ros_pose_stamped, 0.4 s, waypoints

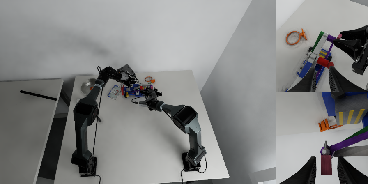R 463 -107 121, 85 -16 -50, 20 98 3, 32. L 470 27 203, 28 -67 -68, -89 -45 8, 21. Camera -187 15 1029, 57 -2 -82, -4 -100 -1
right_pose: {position: {x: 0.4627, y: -0.1065, z: 0.1215}, orientation: {x: 0.095, y: 0.861, z: -0.038, w: 0.498}}
right_gripper: {position: 0.0316}
left_pose: {position: {x: 0.4704, y: 0.0267, z: 0.2029}, orientation: {x: 0.791, y: -0.466, z: 0.316, w: 0.240}}
left_gripper: {position: 0.0208}

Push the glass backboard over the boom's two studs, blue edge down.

right_pose: {position: {x: 0.4471, y: -0.1051, z: 0.1321}, orientation: {x: 0.101, y: 0.861, z: -0.035, w: 0.497}}
right_gripper: {position: 0.0324}
left_pose: {position: {x: 0.4682, y: 0.0454, z: 0.1962}, orientation: {x: 0.804, y: -0.435, z: 0.323, w: 0.242}}
left_gripper: {position: 0.0617}
